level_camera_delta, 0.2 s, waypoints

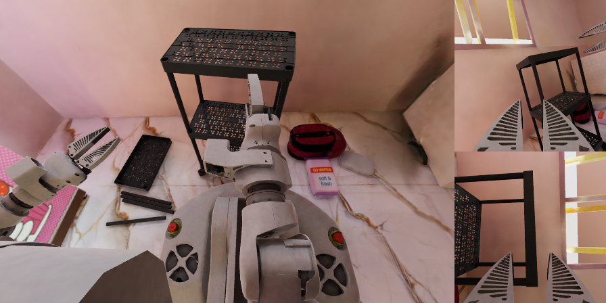R 38 278 346, 0 3 100, 4 -100 3, 69. L -372 401 342, 66 -5 75, 73 27 -63, 39. Base. Head 5 56. Camera 950, -5 83 56, 100 6 0

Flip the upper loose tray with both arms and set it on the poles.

R500501497500499500501 L500500500500500500501 B500500500 E500498
